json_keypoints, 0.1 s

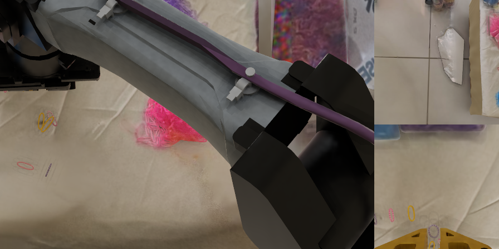R 300 40 34, 2 1 -100, 7 -100 -1, 5. L 270 352 306, 48 1 -88, -1 -100 -2, 93. Camera 54 2 790, 25 -13 -96, -1 -99 13
{"right": {"points": [297.4, 38.3, 154.3, 299.5, 52.3, 34.4, 301.2, 27.4, 34.2]}, "left": {"points": [212.2, 350.4, 411.7, 268.9, 295.0, 305.4, 270.3, 408.0, 307.3]}}

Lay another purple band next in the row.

{"right": {"points": [299.0, 40.3, 149.4, 300.6, 52.4, 29.6, 301.5, 32.4, 29.2]}, "left": {"points": [212.1, 350.4, 411.8, 268.8, 294.9, 305.5, 270.2, 407.9, 307.3]}}
